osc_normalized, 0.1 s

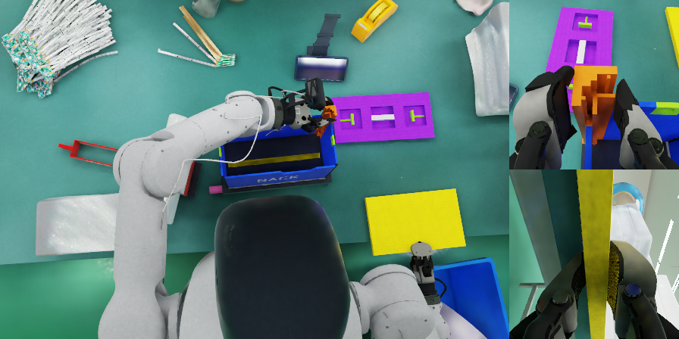R 90 -479 8, 100 4 0, 0 0 100, 15. L 452 -199 231, 7 -94 -34, -100 -8 3, 30. Camera 147 17 1279, 16 -1 -99, -6 -100 0

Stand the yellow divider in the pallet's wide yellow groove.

[0.000, 0.000, 0.000, 0.000, 0.000, 0.000, 1.00, -0.002, -0.001, -0.005, 0.000, 0.000, 0.000, 0.83]
